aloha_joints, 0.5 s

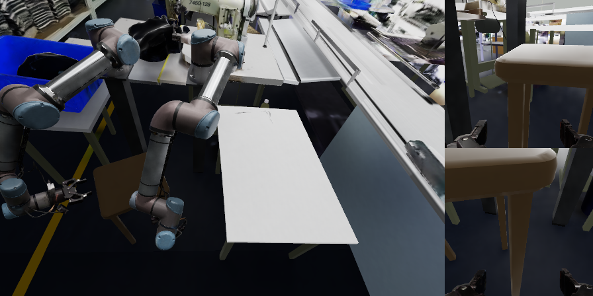R joints -109 13 37 -100 -111 -24, -569 -76 -366, 67 15 -72, 22 -97 1, 88. L joints 231 16 38 -71 -77 5, -452 347 -321, 57 -77 -29, -80 -60 0, 88. Camera -1012 -243 724, 64 -11 -76, -3 -99 11
[4.025, 0.277, 0.664, -1.237, -1.336, 0.084, 1.00, -1.901, 0.222, 0.639, -1.739, -1.938, -0.411, 1.00]

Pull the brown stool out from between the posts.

[4.031, 0.294, 0.641, -1.226, -1.334, 0.083, 1.00, -1.906, 0.238, 0.620, -1.731, -1.941, -0.397, 1.00]
